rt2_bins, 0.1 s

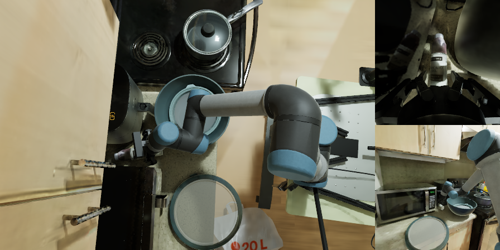R 646 136 45, 35 18 -92, 29 -95 -7, 68. Camera 459 216 1325, 2 -16 -99, -99 -11 0

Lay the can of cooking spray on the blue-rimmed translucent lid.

0 128 128 127 128 128 128 49
